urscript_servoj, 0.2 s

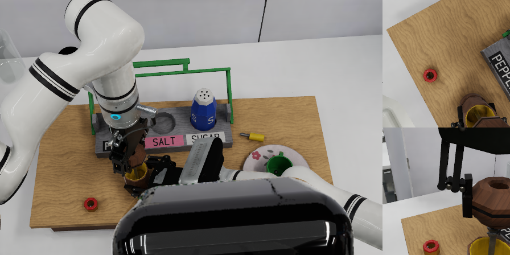R joints 26 115 -135 -64 -71 -17 96, 348 108 140, 35 82 -46, 92 -40 0, 46. L joints -67 -105 98 73 131 113 -290, 350 110 235, -1 0 -100, 89 -46 0, 46. Camera -26 35 971, 50 -4 -87, -7 -100 0
servoj([0.4576, 2.0022, -2.3515, -1.1233, -1.2421, -0.3002, 1.6720]) # right
rq_move(61) # right
servoj([-1.1703, -1.8304, 1.7088, 1.2796, 2.2906, 1.9760, -5.0601]) # left
rq_move(62) # left

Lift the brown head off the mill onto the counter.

rq_move(248) # right
servoj([-1.1831, -1.8206, 1.6977, 1.2850, 2.2812, 1.9925, -5.0653]) # left
rq_move(255) # left
